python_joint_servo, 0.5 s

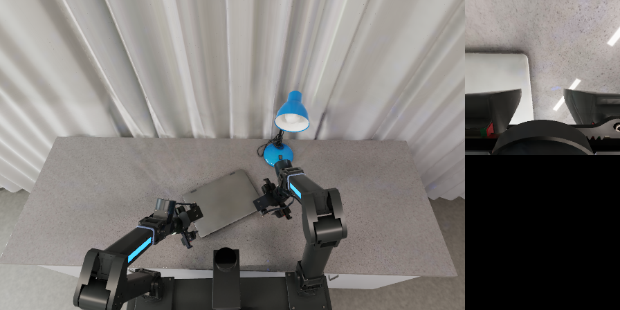R joints 7 103 57 -43 -17 -107, 287 -165 122, -3 28 -96, -91 -40 -9, 58. L joints -13 75 23 -13 21 50, 224 135 124, 29 -43 -85, 91 41 10, 58. Camera -104 -28 1129, 53 0 -85, -3 -100 -2
right.servo_j([0.126, 1.793, 0.988, -0.746, -0.302, -1.875])
right.gripper.move(0.058)
left.servo_j([-0.223, 1.314, 0.402, -0.235, 0.361, 0.875])
left.gripper.move(0.058)

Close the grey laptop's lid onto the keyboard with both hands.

right.servo_j([0.125, 1.787, 0.980, -0.752, -0.298, -1.883])
left.servo_j([-0.222, 1.315, 0.405, -0.233, 0.364, 0.877])
